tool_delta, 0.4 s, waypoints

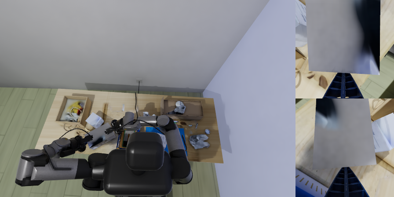R -276 1207 322, -58 82 2, -46 -34 82, 0. L -470 1206 211, 21 93 31, 49 17 -85, 0. Camera 1299, 1 89 45, 100 -2 0

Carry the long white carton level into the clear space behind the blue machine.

R510502496500501500500 L509499494500501500500
